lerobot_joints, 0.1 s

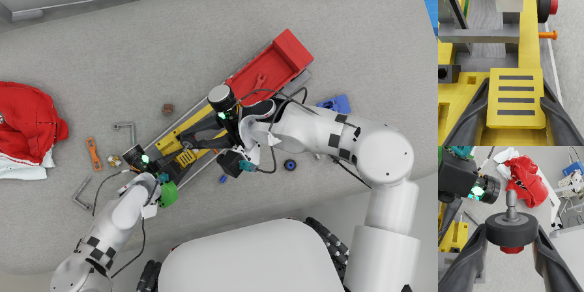R joints -92 -34 102 4 22 17 -22, 293 30 225, 2 91 -41, 65 30 70, 29. L joints -38 36 -64 13 -29 -18 -1, 279 50 67, 42 -79 -45, -90 -41 -12, 28. Camera 204 9 1023, 9 -3 -100, -22 -97 1
{"right_j1.pos": -91.9, "right_j2.pos": -34.4, "right_j3.pos": 101.8, "right_j4.pos": 4.1, "right_j5.pos": 22.2, "right_j6.pos": 16.8, "right_j7.pos": -22.0, "right_grip.pos": 71, "left_j1.pos": -38.1, "left_j2.pos": 35.8, "left_j3.pos": -63.8, "left_j4.pos": 12.8, "left_j5.pos": -28.7, "left_j6.pos": -17.9, "left_j7.pos": -1.5, "left_grip.pos": 68}

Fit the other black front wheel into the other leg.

{"right_j1.pos": -91.9, "right_j2.pos": -34.4, "right_j3.pos": 101.8, "right_j4.pos": 4.1, "right_j5.pos": 22.2, "right_j6.pos": 16.8, "right_j7.pos": -22.0, "right_grip.pos": 0, "left_j1.pos": -43.5, "left_j2.pos": 45.8, "left_j3.pos": -73.2, "left_j4.pos": 3.7, "left_j5.pos": -16.7, "left_j6.pos": -12.1, "left_j7.pos": -9.7, "left_grip.pos": 0}
